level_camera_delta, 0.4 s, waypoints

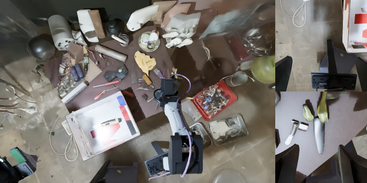R 143 912 112, 12 94 31, 89 4 -45, 53. L -410 584 -155, -20 87 44, 92 2 39, 87. Camera 990, 0 99 17, 100 0 0

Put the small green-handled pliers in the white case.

R502553527491490500501
